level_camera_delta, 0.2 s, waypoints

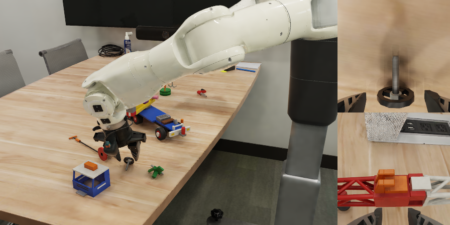R -11 392 1344, -61 69 38, 39 -15 91, 17. L -127 496 868, 13 92 36, -98 6 19, 48. Camera 529, 0 38 93, 100 1 0

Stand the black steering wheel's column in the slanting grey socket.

R500500500500500500499 L501512504500501500496
